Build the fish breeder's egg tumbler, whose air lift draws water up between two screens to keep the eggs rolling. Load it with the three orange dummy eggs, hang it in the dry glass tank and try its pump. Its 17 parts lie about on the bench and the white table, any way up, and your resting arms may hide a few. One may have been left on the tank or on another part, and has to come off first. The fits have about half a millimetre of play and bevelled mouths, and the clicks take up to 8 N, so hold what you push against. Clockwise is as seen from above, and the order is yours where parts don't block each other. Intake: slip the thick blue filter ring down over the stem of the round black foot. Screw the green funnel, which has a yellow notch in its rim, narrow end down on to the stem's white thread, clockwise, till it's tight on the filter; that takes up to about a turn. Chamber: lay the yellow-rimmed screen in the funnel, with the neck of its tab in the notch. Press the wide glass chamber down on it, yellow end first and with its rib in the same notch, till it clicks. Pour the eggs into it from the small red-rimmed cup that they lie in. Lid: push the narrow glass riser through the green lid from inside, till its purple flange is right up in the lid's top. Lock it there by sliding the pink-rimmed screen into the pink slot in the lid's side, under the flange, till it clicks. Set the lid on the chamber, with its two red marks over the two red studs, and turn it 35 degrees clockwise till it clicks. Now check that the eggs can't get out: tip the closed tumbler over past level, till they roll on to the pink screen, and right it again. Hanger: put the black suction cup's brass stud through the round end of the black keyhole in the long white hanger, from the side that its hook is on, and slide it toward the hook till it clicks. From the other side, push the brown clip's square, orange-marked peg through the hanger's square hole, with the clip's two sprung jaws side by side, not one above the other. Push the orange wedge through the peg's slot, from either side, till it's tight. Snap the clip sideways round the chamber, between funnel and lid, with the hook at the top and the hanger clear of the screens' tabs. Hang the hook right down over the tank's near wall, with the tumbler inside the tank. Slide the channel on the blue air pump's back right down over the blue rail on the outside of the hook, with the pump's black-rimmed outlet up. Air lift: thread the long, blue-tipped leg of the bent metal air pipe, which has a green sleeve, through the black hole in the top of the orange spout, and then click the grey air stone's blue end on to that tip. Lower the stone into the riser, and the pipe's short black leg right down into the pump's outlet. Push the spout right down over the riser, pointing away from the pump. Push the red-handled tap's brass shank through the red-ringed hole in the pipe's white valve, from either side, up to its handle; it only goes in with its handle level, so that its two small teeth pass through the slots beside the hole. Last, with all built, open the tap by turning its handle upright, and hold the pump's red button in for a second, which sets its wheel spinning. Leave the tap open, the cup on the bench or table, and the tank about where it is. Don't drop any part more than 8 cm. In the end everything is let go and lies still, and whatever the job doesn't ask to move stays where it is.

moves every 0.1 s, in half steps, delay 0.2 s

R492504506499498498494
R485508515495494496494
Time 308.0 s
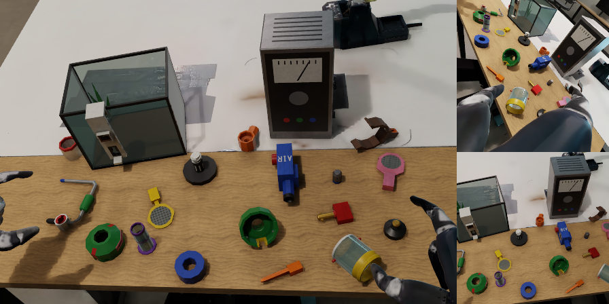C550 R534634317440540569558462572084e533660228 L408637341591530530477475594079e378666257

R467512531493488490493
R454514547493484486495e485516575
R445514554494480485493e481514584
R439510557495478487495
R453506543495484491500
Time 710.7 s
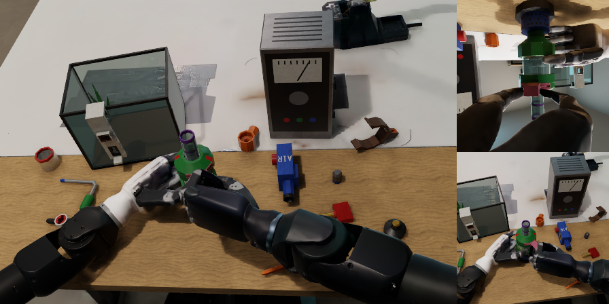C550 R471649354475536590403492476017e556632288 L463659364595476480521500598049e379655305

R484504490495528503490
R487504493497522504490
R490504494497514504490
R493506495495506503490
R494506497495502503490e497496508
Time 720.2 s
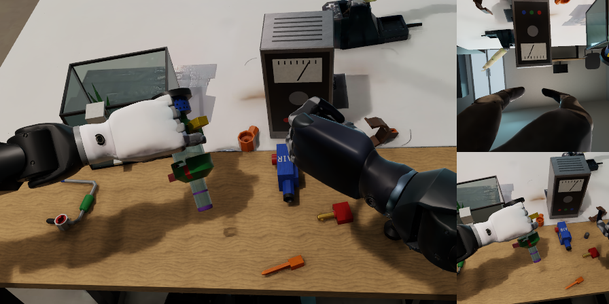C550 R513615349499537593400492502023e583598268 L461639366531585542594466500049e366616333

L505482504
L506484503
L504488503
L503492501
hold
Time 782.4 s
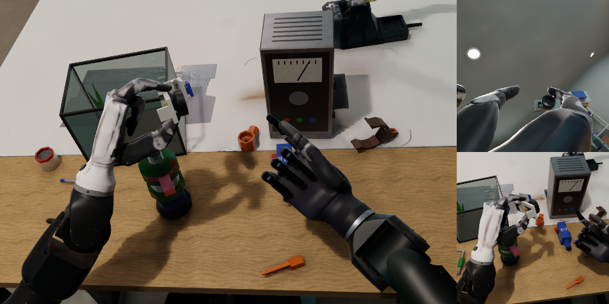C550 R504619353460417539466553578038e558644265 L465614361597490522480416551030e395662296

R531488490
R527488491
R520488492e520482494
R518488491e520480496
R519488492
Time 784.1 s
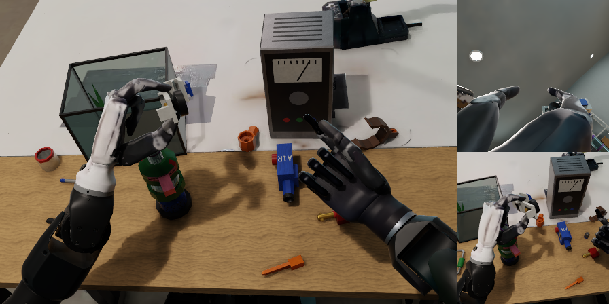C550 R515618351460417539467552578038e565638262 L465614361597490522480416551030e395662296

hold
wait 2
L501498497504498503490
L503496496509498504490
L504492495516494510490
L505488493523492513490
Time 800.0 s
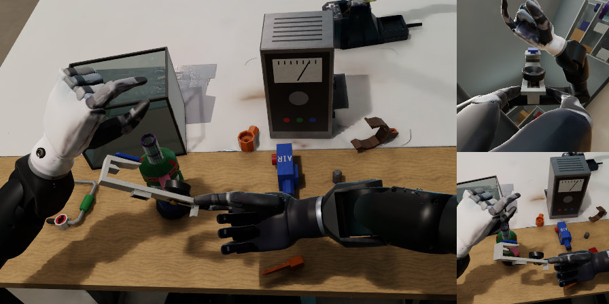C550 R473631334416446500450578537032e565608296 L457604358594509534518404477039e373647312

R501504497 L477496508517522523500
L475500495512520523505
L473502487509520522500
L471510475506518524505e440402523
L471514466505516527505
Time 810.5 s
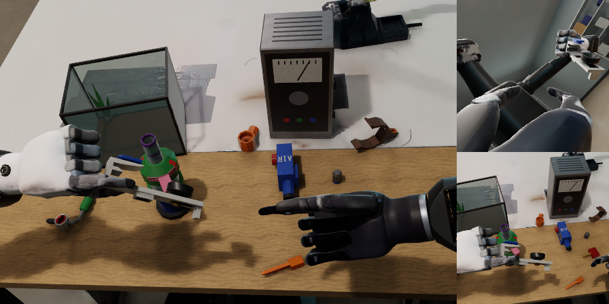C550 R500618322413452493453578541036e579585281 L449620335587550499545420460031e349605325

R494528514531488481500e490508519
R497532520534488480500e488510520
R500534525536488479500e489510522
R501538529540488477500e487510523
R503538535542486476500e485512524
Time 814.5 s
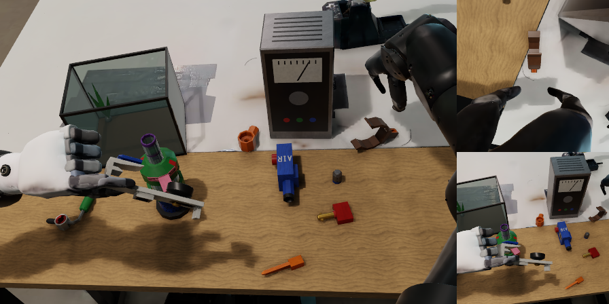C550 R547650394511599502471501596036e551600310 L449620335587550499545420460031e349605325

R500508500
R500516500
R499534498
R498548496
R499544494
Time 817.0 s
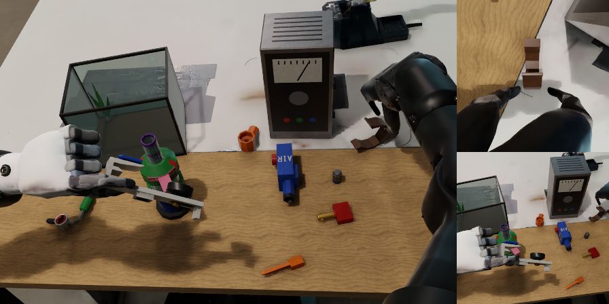C550 R547664394511599502471501596037e546606312 L449620335587550499545420460031e349605325

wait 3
R501504502
R501508502
R500518500499500498500
R497524499
R495522498
R496520497
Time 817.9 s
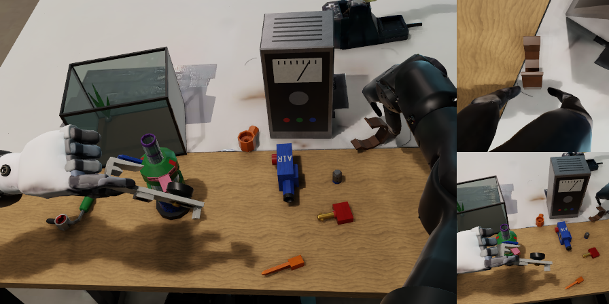C550 R548666394511599502472501596037e546607312 L449620335587550499545420460031e349605325

R497518499
R499518498
R497518499
R497516499
R497516499
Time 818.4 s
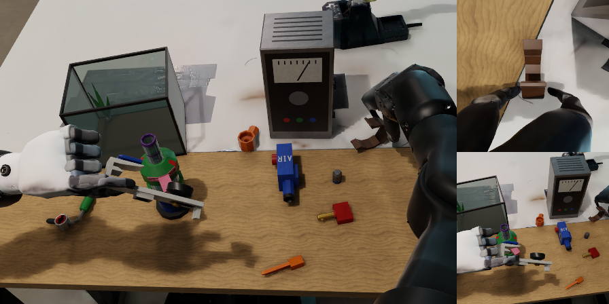C550 R548670394511599502471501596037e543609313 L449620335587550499545420460031e349605325

R496510500
R496506500
R496502500499498498462
R497500499499498498462
R498500501500500500485
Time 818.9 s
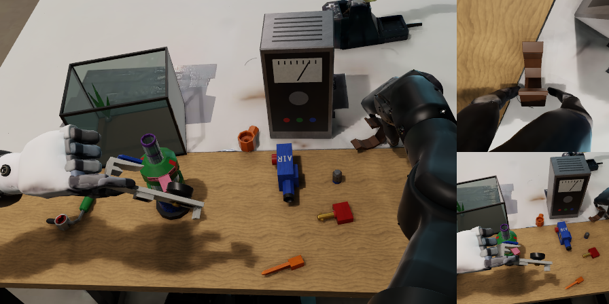C550 R548673394512599502471502596020e541610313 L449620335587550499545420460031e349605325

R500500500500500500485
R500500500500500500485
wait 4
L500500496496498502490
L501498493492496502490
L504496486482490505490
L507496483474484507490
L506496481472484508490
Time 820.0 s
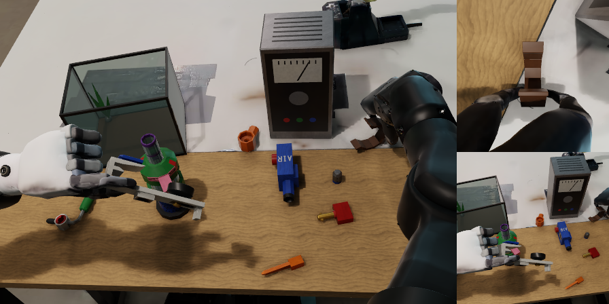C550 R548673394512599502471502596020e541610313 L450620334585552499549419467031e349604325

L506496486470486507490
L507496492468486508490
L509496495468486508490
L510494497469488510490
L512492501469490510490
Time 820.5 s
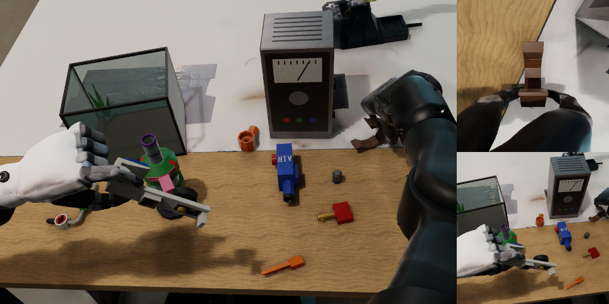C550 R548673394512599502471502596020e541610313 L452619332582558496557418497031e347604323

L514490504470490507490
L515488508470492507490
L516488510468494508490
L517486516469496505490
L519486519469496505490
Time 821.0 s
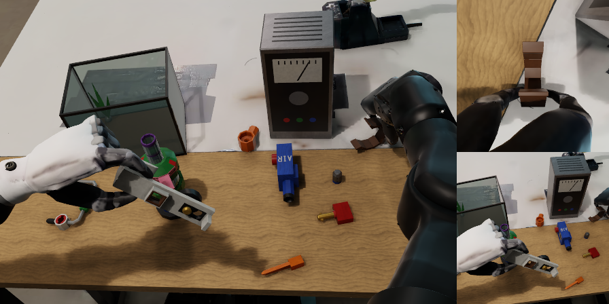C550 R548673394512599502471502596020e541610313 L455618333577562485563428528031e349602325

L520488526465496507490
L521486532464498505490
L521484536466500504490
L522486538466502504490
L522484542465504503490
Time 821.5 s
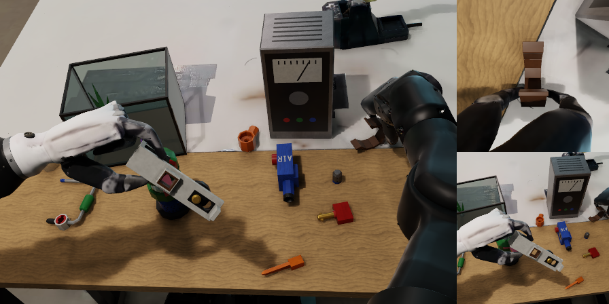C550 R548673394512599502471502596020e541610313 L459616339574558467566446552031e353600329

L523484549464504501490e533504523
L524486550469504501490e534508523
L518490534481504499490
L514492527486504499490
L513492525486504499490
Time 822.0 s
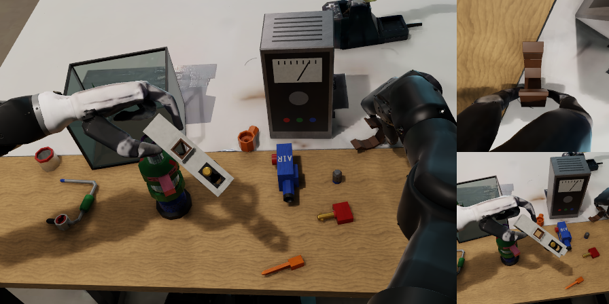C550 R548673394512599502471502596020e541610313 L463614350572548450569464563031e359599334

L514492527488502499490
L511492521490502498490
L510492515490504498490
L507494510493502499490
L507492510495502498490
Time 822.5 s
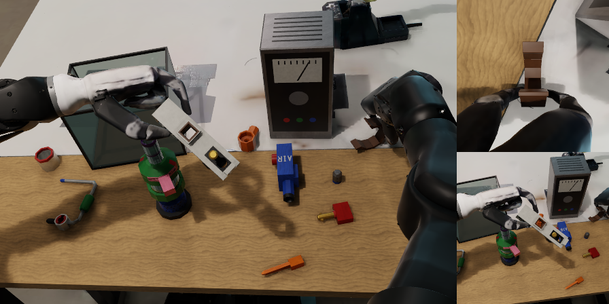C550 R548673394512599502471502596020e541610313 L465614355570542443570471565031e363599336

L506492511495504498490
L507494514495502498490
L507494510495502498490
L506494503
L504494500
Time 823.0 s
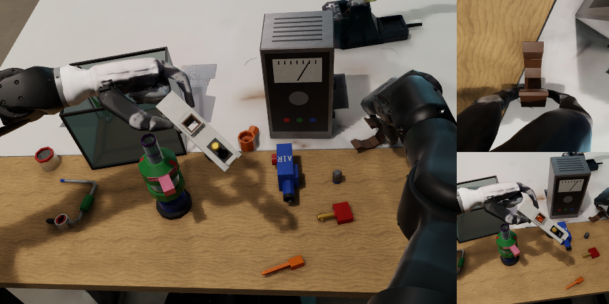C550 R548673394512599502471502596020e541610313 L466614358570539440571475566031e366600337

L504494498
L503494496
L502494499
L502496499
hold
hold
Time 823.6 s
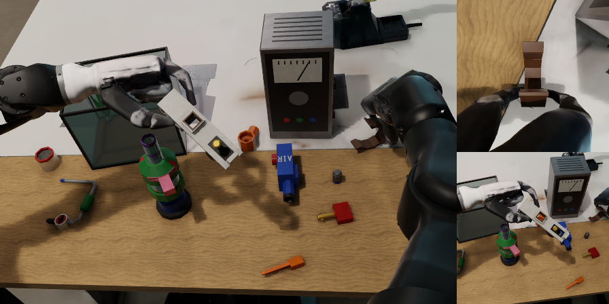C550 R548673394512599502471502596020e542610313 L466613358570539439571474565031e366600338

hold
R500492500
R500484500
R497462499
R501444497500502504490
R489424492502500512490
R482410487504500516490
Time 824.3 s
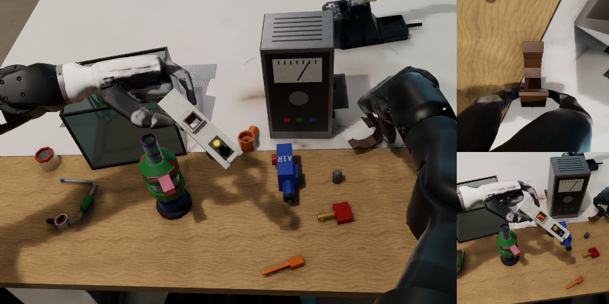C550 R545668393511599500470503595020e546608311 L466613358570539439571474565031e366599338

R470404477504498520490
R465404471503498523490
R459408470504498525490
R455410467503496528490
R452414464501494529490e538464473
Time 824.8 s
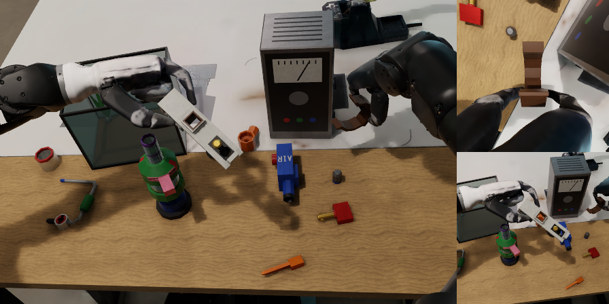C550 R535648386492600501468497595020e557601305 L466613358570539439571474565031e366600338

R454416463501494527490e533466476
R454416463501492524490
R446418463501490527490
R441422461499488528490
R441424461501488527490
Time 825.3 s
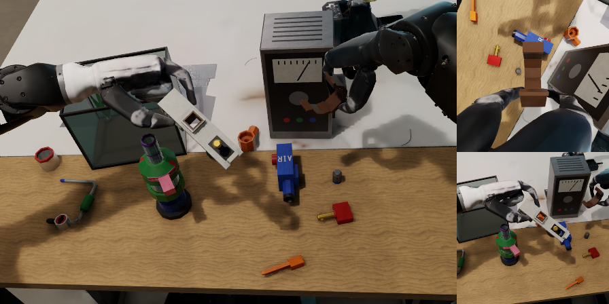C550 R521629377466594498462489592020e564596301 L466613358570539439571474565031e366600338

R437428458501486527490
R434430456498484526490
R429434456498480526490
R427434455500478525490
R434446460501478520490
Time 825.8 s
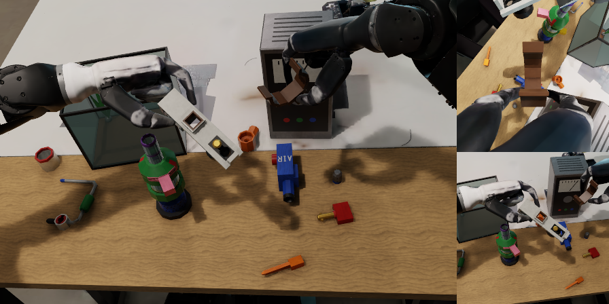C550 R506613367447584491455481587020e566594299 L466613358570539439571474565031e366600338

R437456463501478515490
R447464467500482513490
R444466466500480513490
R444470466500480513490
R447472467502480512490
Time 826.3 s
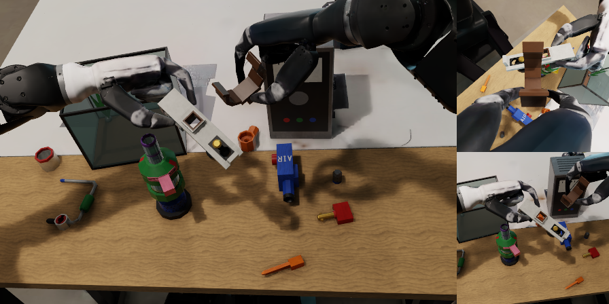C550 R491602357437575480443473578020e563594301 L466613358570539439571474565031e366600338

R467482481501488506490
R471490484500488504490
R468490483501488506490
R468492483501488506490
R472492485501490506490
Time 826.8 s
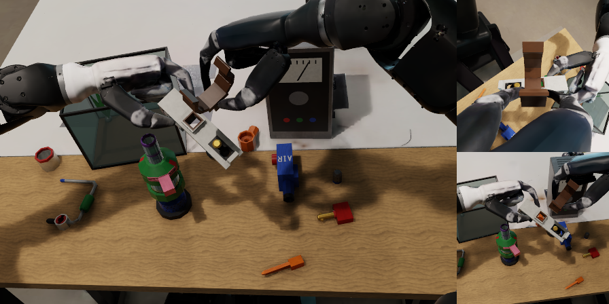C550 R482599352435571473436469570020e560595304 L466613358570539439571474565031e366600338

R481494490500492504490
R486502494501494502490
R487506498501496502490
R488508499499496503490
R491508500
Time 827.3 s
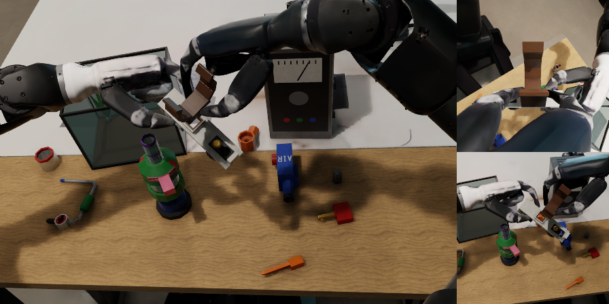C550 R478598350435570469433467566020e558597306 L466613358570539439571474565031e366600338

R495512503
R497514506
R498508505
R498504501
hold
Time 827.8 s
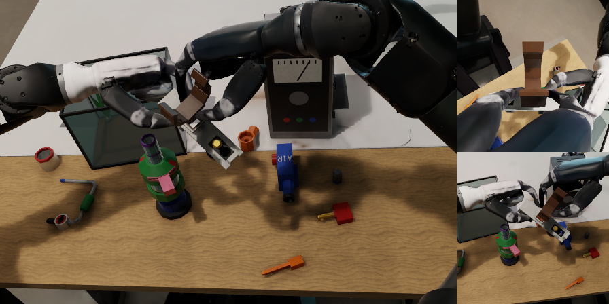C550 R476600350435569468432466565020e557598307 L466613358570539439571474565031e366600338

hold
R498502501502500504490
R496504502504502503490
R496508500502504504490
R495504498503504505490
R499504498
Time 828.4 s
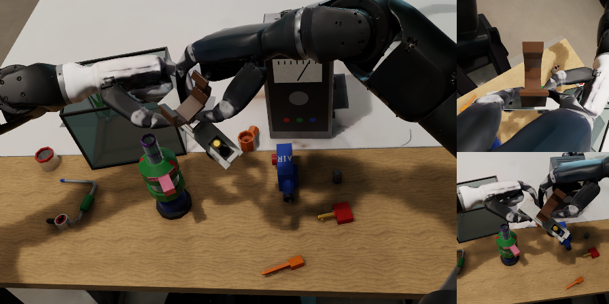C550 R476601351434569470433465565020e557599306 L466613358570539439571474565031e366600338

hold
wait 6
R501502502
R499506503
R499510503
R497512504499502498490
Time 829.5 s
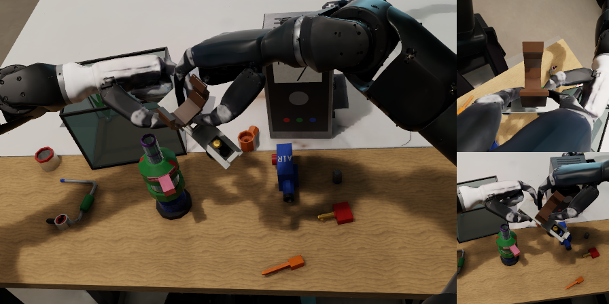C550 R475602351433568471434463566020e557601306 L466613358570539439571474565031e366600338

R497512504
R497512504
R497512504
R496512505
R495510503
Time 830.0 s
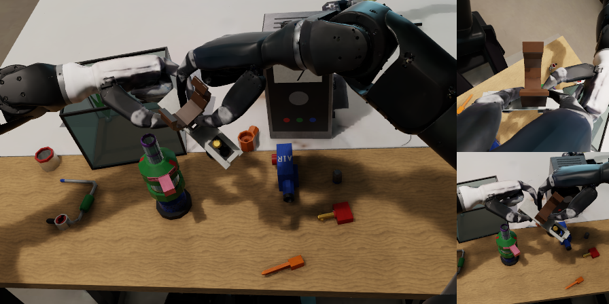C550 R476604352433568472435463567020e557602305 L466613358570539439571474565031e366600338

R496508500
R497506499
R496506497
R496506497
R497506499
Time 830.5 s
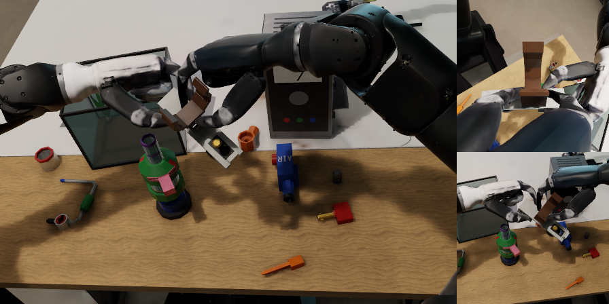C550 R475605352432568473436463567020e557602306 L466613359570539440571475566031e366600338

R497506499
R496504497
R496504497
hold
hold
R498504501
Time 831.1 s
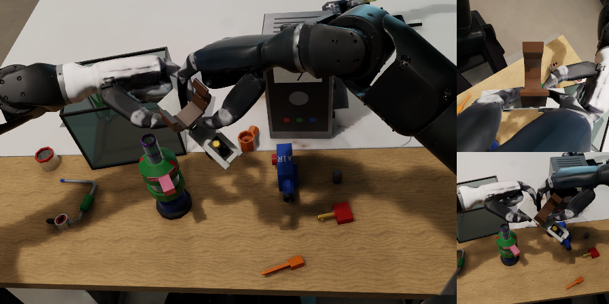C550 R475606352433568472435463567020e556603306 L466613359569539439571475566031e366599338

R499506503
R498510505503500501490
R497514506 L501496497
R498514505 L503496496
R498516505 L504494495
R497518508 L504492495
R498510505
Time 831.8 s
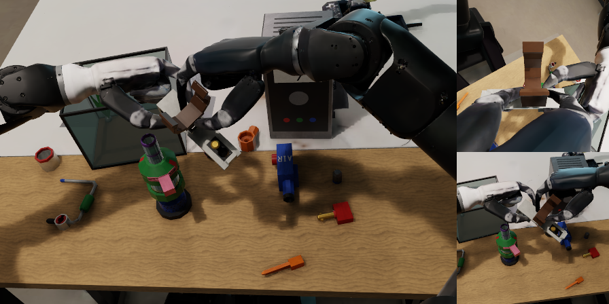C550 R475608354432569473435462566020e556604306 L466613359569539440571475566031e366600338

R498510505
R498510505502502499490 L501498497
R497508504
R499508503 L503496496
R499506503 L503496496
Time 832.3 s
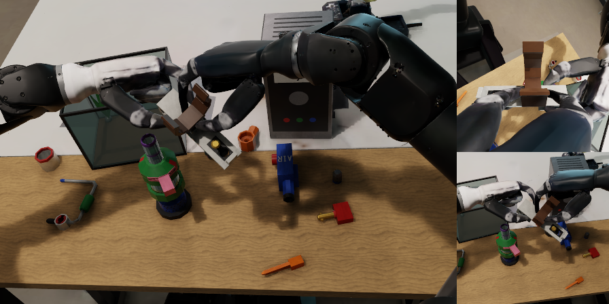C550 R475609354432569474435461565020e556605306 L466614359570539440571475566031e366600338

R499506503 L503496496
R499506503 L503496496
R499506503 L503496496
R499506503 L503496496
R499506503 L503496496
R499506503 L503496496
R499506503 L503496496
R499506503 L503496496
R499506503 L503496496
R499504503 L503496496
R498504501498502501490 L501498497
R498500501 L500500500
R496500502498500505490
R496498502497500508490
R497502504497498508490
R497500504499498507490 L498506501
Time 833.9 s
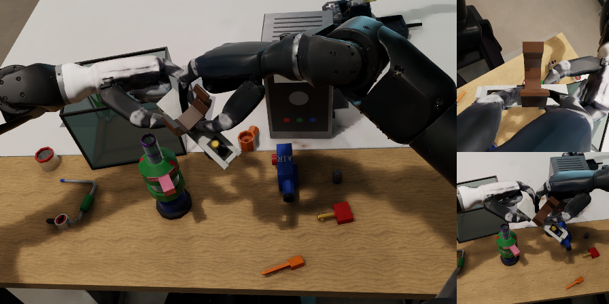C550 R475610355431567474437461567020e555606306 L466613359570539439571474565031e366600338

R496500502498500501490 L498506501
R496500502500502496490 L498504501
R496498502
hold
hold
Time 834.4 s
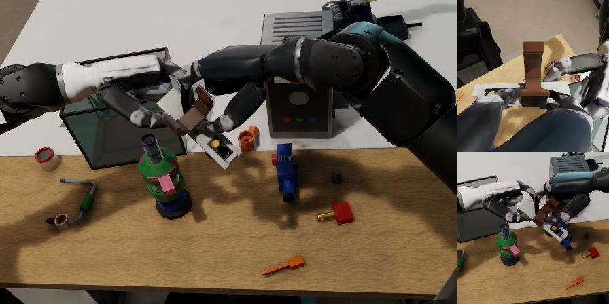C550 R475611355430566473437460567020e555607305 L466613359570539440571475566031e366600338

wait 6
R498498501500502500515
R498498501501500502515
R498498501501500502510
hold
hold
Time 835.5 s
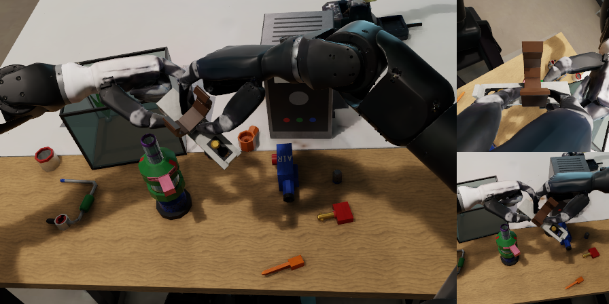C550 R474611355431567474437461567024e554608306 L466613359569539439571475566031e366600338

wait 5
Re485526501
Re468550503
Re456564503
Re450562504
hold
hold
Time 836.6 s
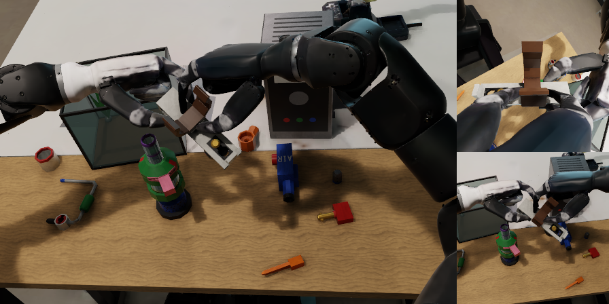C550 R474610355431567474436460566025e550614306 L466613359570539440571475566031e366600338

hold
hold
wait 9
Le503530496
Le509558491
R504500500 L504502500e514574488
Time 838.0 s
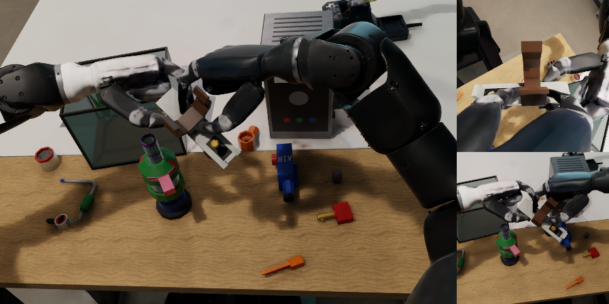C550 R474610355430566474437460567025e548617306 L465613359569540440572475565031e367602337

L502504499e519580485
R504500500 L501506497e526580484
R504500500 L502506499e532576483
R504502500 L504506498e535568484
R504502500 L504504498
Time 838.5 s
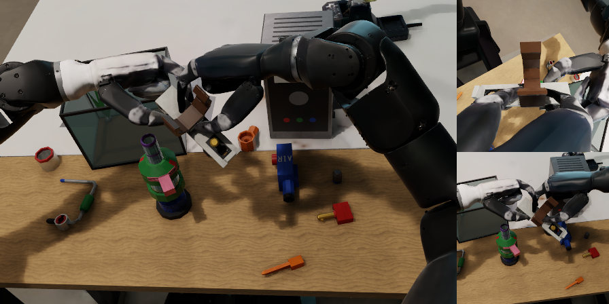C550 R474610355430567474437460567025e547617307 L465613359569540440571474565031e370615335

R504502500 L504506498
L502504499
L502504499
L502504499
L502504499
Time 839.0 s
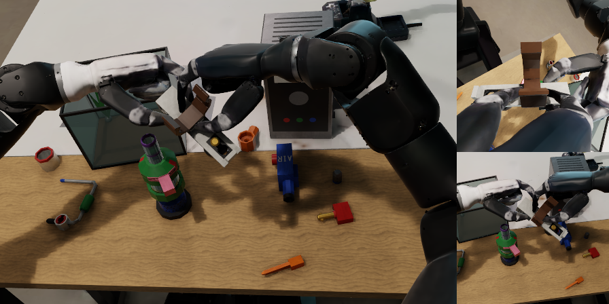C550 R474610356430566474437460567025e547617307 L465613359570539440571474566031e374622333

L502504499
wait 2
L502504499
L501504497
L502504499
hold
R505494497
R508486494 L502504499
R515468485
R520450478501500497500 L500504500
R526428468505504493500e541446496 L496506505
R534414462509510491500e553430490 L493508508498496505490
R554428460511516483500 L493506508
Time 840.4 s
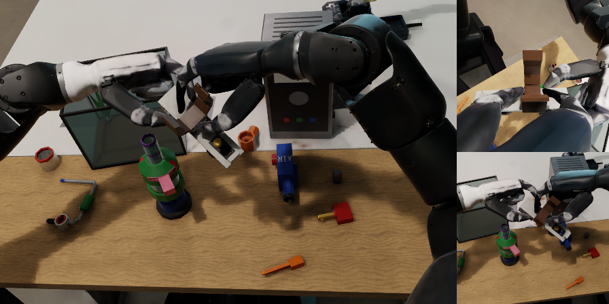C550 R474605351430566472437462567025e550614306 L467612358569538439572473564031e374623333

R561440461512520480500 L496502505
R567474474513522477500 L497500504
R573504484515522476500e563458451 L497500504
R571536501509520479500e553482450
R567554512506518481500
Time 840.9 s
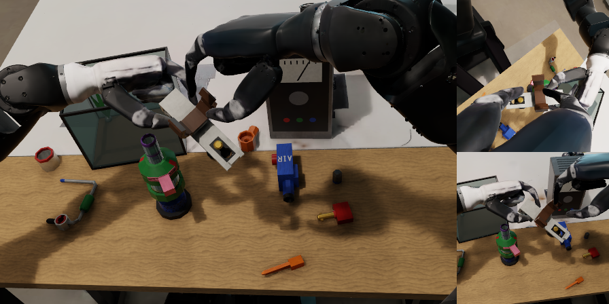C550 R482593343436575486441463572025e561601302 L467613358569538439571475565031e374623333

R550550514504514486500
R542554516503510489500
R539560522503508489500
R539564522502508490500
R534558521501508493500
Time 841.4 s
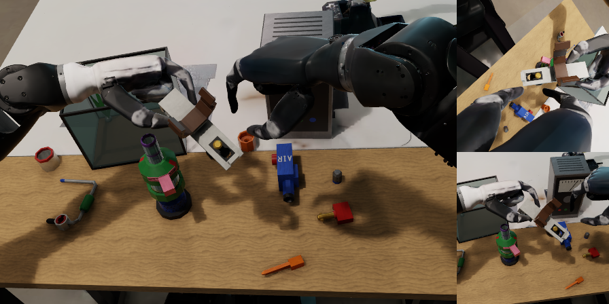C550 R492606346444583498444465575025e568602294 L466613359569539439571475566031e374623333

R530548518501508493500
R526540516499506494500
R523532513500506496500
R520526512500506496500
R518520509500504496500
